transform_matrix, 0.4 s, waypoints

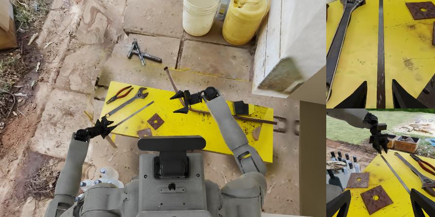R 512 -34 175, -21 96 -21, 98 21 2, 77. L 449 322 36, 49 -69 -53, -82 -57 0, 31. Camera -1 21 1383, 38 0 -93, -1 -100 -1
right matrix: -0.066 0.977 -0.205 0.512 0.196 0.214 0.957 -0.034 0.978 0.023 -0.205 0.175; gripper: 0.077
left matrix: 0.301 -0.819 0.489 0.449 -0.437 -0.574 -0.693 0.322 0.848 -0.005 -0.530 0.036; gripper: 0.031

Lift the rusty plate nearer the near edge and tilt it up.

right matrix: -0.005 0.984 -0.179 0.497 -0.072 0.178 0.981 -0.049 0.997 0.018 0.070 0.175; gripper: 0.085
left matrix: 0.313 -0.873 0.374 0.431 -0.617 -0.486 -0.619 0.265 0.722 -0.037 -0.691 0.054; gripper: 0.051
